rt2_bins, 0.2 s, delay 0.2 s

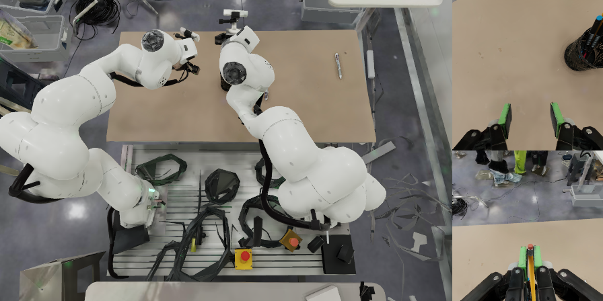R 542 -21 294, 86 0 -52, 0 -100 0, 6. L 476 160 164, 34 -18 -92, -46 -89 0, 50. Camera -205 -1 1150, 31 1 -95, 0 -100 -1

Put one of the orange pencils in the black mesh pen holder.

0 128 129 128 128 127 128 255 128 128 128 128 127 128 96
